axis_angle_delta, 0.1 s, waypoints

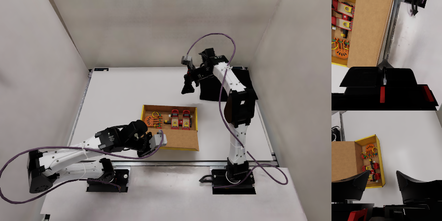R 436 -81 191, 6 83 -56, 95 -23 -23, 82. L 86 79 148, 13 -66 -74, -98 -19 0, 0. Camera -209 2 946, 54 2 -84, 1 -100 -2

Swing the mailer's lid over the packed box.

right position: 0.0 0.0 0.1; rotation: 0.85 -0.40 0.35 0.2; gripper: 8.3
left position: 0.9 -0.4 0.7; rotation: -0.30 -0.83 0.46 0.8
